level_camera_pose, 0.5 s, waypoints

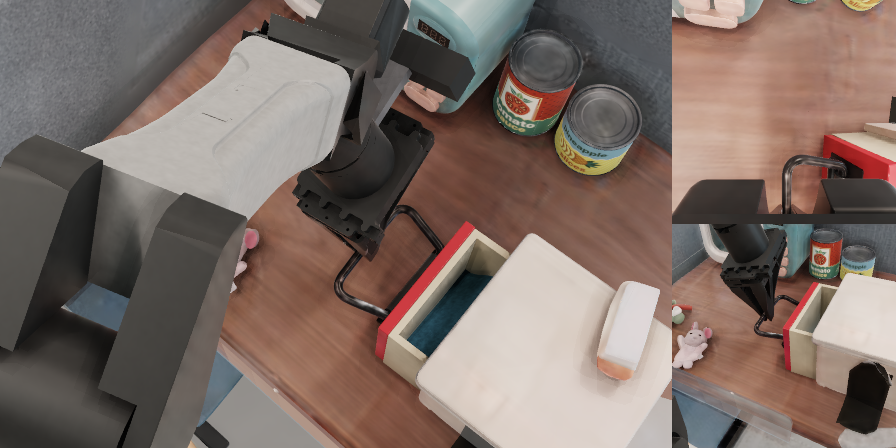R 23 721 269, 34 94 4, 77 -25 -58, 6. Camera 770, 0 93 37, 100 0 0
R506680317534594504577475442006

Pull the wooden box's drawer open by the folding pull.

R493679328534594504575475439000
